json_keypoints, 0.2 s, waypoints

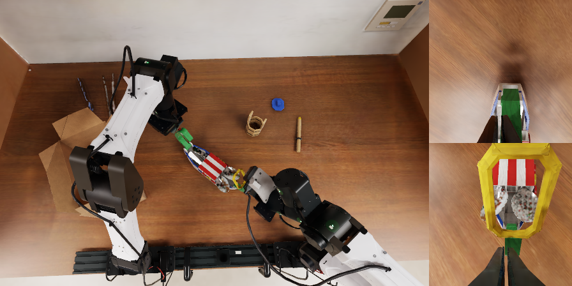R 176 -75 139, 40 54 -74, 79 -61 -2, 4. L 369 149 143, -10 -1 -99, 74 -67 -7, 4. Camera 67 31 793, 36 -2 -93, -3 -100 0
{"right": {"points": [128.3, -139.5, 227.7, 166.5, -67.3, 138.9, 185.4, -82.0, 138.4]}, "left": {"points": [381.4, 150.6, 262.1, 378.3, 141.2, 141.9, 360.1, 157.6, 143.6]}}

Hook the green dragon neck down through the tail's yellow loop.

{"right": {"points": [151.5, -114.0, 220.7, 192.7, -47.9, 128.7, 210.5, -63.2, 128.6]}, "left": {"points": [357.7, 132.2, 277.2, 357.4, 117.1, 157.5, 339.3, 133.1, 158.0]}}
